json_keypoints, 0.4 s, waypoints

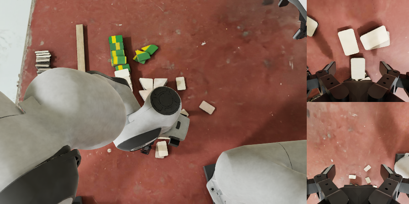R 323 -427 357, -2 0 -100, -100 -1 2, 85. L 199 -55 21, 0 12 -99, -86 50 6, 85. Camera 6 -21 966, 30 -7 -95, -23 -97 0
{"right": {"points": [325.4, -426.3, 476.6, 375.0, -426.5, 355.3, 270.0, -427.1, 357.9]}, "left": {"points": [198.2, -68.6, 140.1, 153.3, -28.3, 23.9, 243.7, -80.8, 18.0]}}

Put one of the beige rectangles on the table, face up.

{"right": {"points": [325.5, -426.5, 476.8, 374.8, -426.5, 355.5, 269.9, -427.3, 358.2]}, "left": {"points": [198.6, -68.4, 140.1, 172.4, -38.8, 22.7, 225.6, -69.7, 19.2]}}
